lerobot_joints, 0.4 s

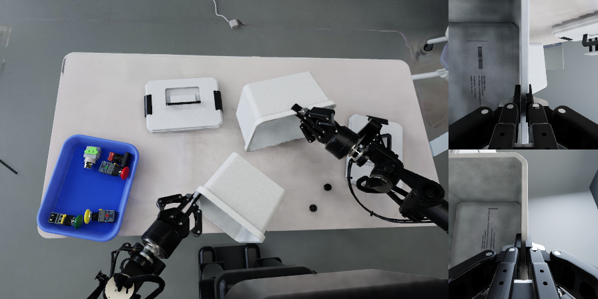R joints 31 -26 32 76 -34 11 16, 463 -49 201, 66 75 -10, 17 -2 99, 8. L joints 32 39 -63 -108 -25 -19 8, 250 201 143, 77 -55 -33, 60 80 7, 8. Camera 144 194 865, 30 -8 -95, 0 -100 8
{"right_j1.pos": 31.3, "right_j2.pos": -26.2, "right_j3.pos": 31.7, "right_j4.pos": 76.2, "right_j5.pos": -33.6, "right_j6.pos": 10.7, "right_j7.pos": 15.9, "right_grip.pos": 9, "left_j1.pos": 32.0, "left_j2.pos": 39.3, "left_j3.pos": -62.8, "left_j4.pos": -108.3, "left_j5.pos": -24.8, "left_j6.pos": -19.2, "left_j7.pos": 7.9, "left_grip.pos": 9}

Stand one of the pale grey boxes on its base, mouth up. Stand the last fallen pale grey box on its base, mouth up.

{"right_j1.pos": 28.1, "right_j2.pos": -29.9, "right_j3.pos": 40.0, "right_j4.pos": 94.9, "right_j5.pos": -13.8, "right_j6.pos": -9.7, "right_j7.pos": -0.2, "right_grip.pos": 0, "left_j1.pos": 28.1, "left_j2.pos": 48.7, "left_j3.pos": -67.8, "left_j4.pos": -107.9, "left_j5.pos": -16.0, "left_j6.pos": -29.0, "left_j7.pos": 13.5, "left_grip.pos": 0}
